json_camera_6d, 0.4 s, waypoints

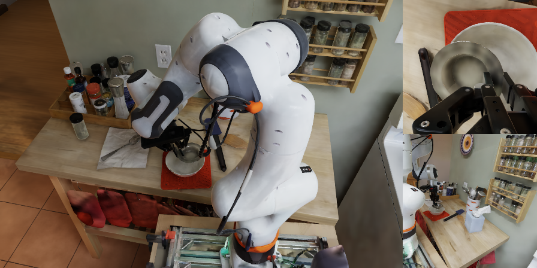R -77 67 1148, 32 68 66, -95 23 22, 17. Camera 964, 0 -70 -71
{"arm": {"position": [-0.077, 0.067, 1.148], "rotation": [0.006, 0.694, -0.720, -0.949, 0.232, 0.215], "gripper": 0.017}}

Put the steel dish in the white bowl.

{"arm": {"position": [-0.088, 0.089, 1.178], "rotation": [0.004, 0.711, -0.703, -0.951, 0.219, 0.216], "gripper": 0.000}}
